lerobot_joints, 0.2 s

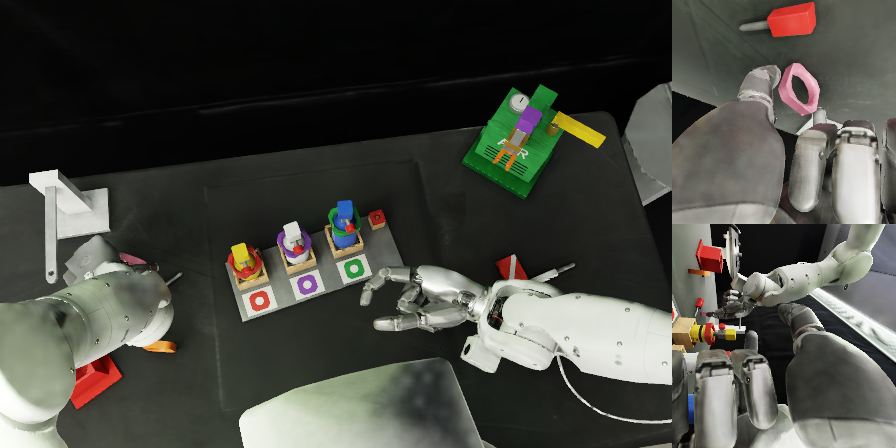R joints 83 -64 -29 110 -27 -6 24, 322 -59 173, -25 97 1, -79 -20 58, 38, tips -54 -71 200, -51 -117 200, -27 -76 100, -7 -79 93, 14 -82 84. L joints 120 -19 -82 90 2 -43 -23, 502 314 35, 15 -8 -98, 49 87 0, 58, tips -53 62 198, -51 131 199, -26 77 98, -6 78 94, 16 80 88. Camera 170 25 1028, 32 -6 -94, -18 -98 0
{"right_j1.pos": 83.2, "right_j2.pos": -63.7, "right_j3.pos": -28.5, "right_j4.pos": 110.2, "right_j5.pos": -27.0, "right_j6.pos": -5.8, "right_j7.pos": 24.3, "right_grip.pos": 40, "right_thumb_x.pos": -54.4, "right_thumb_y.pos": -71.0, "right_thumb_z.pos": 200.4, "right_index_x.pos": -51.0, "right_index_y.pos": -117.3, "right_index_z.pos": 199.6, "right_middle_x.pos": -27.4, "right_middle_y.pos": -76.0, "right_middle_z.pos": 99.8, "right_ring_x.pos": -7.0, "right_ring_y.pos": -78.7, "right_ring_z.pos": 92.6, "right_little_x.pos": 13.8, "right_little_y.pos": -82.0, "right_little_z.pos": 84.5, "left_j1.pos": 119.5, "left_j2.pos": -19.3, "left_j3.pos": -81.9, "left_j4.pos": 89.6, "left_j5.pos": 2.2, "left_j6.pos": -42.8, "left_j7.pos": -23.4, "left_grip.pos": 60, "left_thumb_x.pos": -53.1, "left_thumb_y.pos": 61.5, "left_thumb_z.pos": 198.2, "left_index_x.pos": -51.2, "left_index_y.pos": 130.6, "left_index_z.pos": 198.6, "left_middle_x.pos": -25.8, "left_middle_y.pos": 77.2, "left_middle_z.pos": 98.4, "left_ring_x.pos": -5.5, "left_ring_y.pos": 78.3, "left_ring_z.pos": 94.0, "left_little_x.pos": 15.9, "left_little_y.pos": 80.5, "left_little_z.pos": 88.2}

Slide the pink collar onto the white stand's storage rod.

{"right_j1.pos": 83.2, "right_j2.pos": -63.7, "right_j3.pos": -28.5, "right_j4.pos": 110.2, "right_j5.pos": -27.0, "right_j6.pos": -5.8, "right_j7.pos": 24.3, "right_grip.pos": 43, "right_thumb_x.pos": -54.2, "right_thumb_y.pos": -71.4, "right_thumb_z.pos": 200.3, "right_index_x.pos": -50.8, "right_index_y.pos": -116.7, "right_index_z.pos": 199.5, "right_middle_x.pos": -27.4, "right_middle_y.pos": -76.1, "right_middle_z.pos": 99.8, "right_ring_x.pos": -7.0, "right_ring_y.pos": -78.7, "right_ring_z.pos": 92.6, "right_little_x.pos": 13.9, "right_little_y.pos": -81.9, "right_little_z.pos": 84.6, "left_j1.pos": 118.0, "left_j2.pos": -19.0, "left_j3.pos": -81.7, "left_j4.pos": 88.5, "left_j5.pos": 2.5, "left_j6.pos": -43.0, "left_j7.pos": -23.0, "left_grip.pos": 62, "left_thumb_x.pos": -53.1, "left_thumb_y.pos": 61.6, "left_thumb_z.pos": 198.2, "left_index_x.pos": -51.2, "left_index_y.pos": 130.5, "left_index_z.pos": 198.6, "left_middle_x.pos": -25.8, "left_middle_y.pos": 77.2, "left_middle_z.pos": 98.5, "left_ring_x.pos": -5.5, "left_ring_y.pos": 78.3, "left_ring_z.pos": 94.0, "left_little_x.pos": 15.9, "left_little_y.pos": 80.4, "left_little_z.pos": 88.2}
